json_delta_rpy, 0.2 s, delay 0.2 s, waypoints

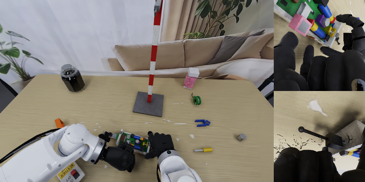R 358 -83 26, 13 48 -87, -96 27 1, 70, tips -15 -97 213, 1 -190 207, -4 -128 129, 4 -129 100, 23 -132 101. L 323 32 39, 39 -16 -90, -36 -93 1, 26, tips -14 143 194, -3 170 186, -21 139 96, -6 135 87, 10 128 81. Camera 161 -12 621, 68 1 -74, 0 -100 -1

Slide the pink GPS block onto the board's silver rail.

{"right": {"position": {"x": -0.2, "y": -0.2, "z": -0.2}, "rotation": {"roll": 0.6, "pitch": -0.4, "yaw": 0.1}, "grip": 0.27, "thumb": {"thumb_x": -0.1, "thumb_y": -0.1, "thumb_z": 0.0}, "index": {"index_x": -0.1, "index_y": -0.1, "index_z": 0.0}}, "left": {"position": {"x": -0.9, "y": -5.4, "z": 0.1}, "rotation": {"roll": 0.0, "pitch": -0.6, "yaw": -2.1}, "grip": 0.32, "thumb": {"thumb_x": 0.6, "thumb_y": 0.6, "thumb_z": -0.3}, "index": {"index_x": 0.4, "index_y": -0.8, "index_z": -0.5}}}
